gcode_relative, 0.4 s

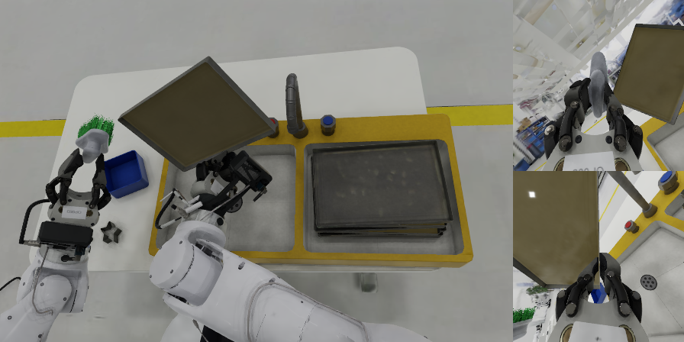R 481 -23 227, 96 -9 -25, -26 -51 -82, 2. L 417 164 358, 78 -39 50, 4 -76 -65, 22. Camera 145 -211 867, 42 17 -89, 4 -98 -17

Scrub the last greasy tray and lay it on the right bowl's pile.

T1 G91 G1 X-48.0 Y7.2 Z-44.0 A7.9 B21.0 C1.9 S0.0
T2 G91 G1 X-14.8 Y39.2 Z7.7 A-8.0 B7.6 C-2.3 S0.0
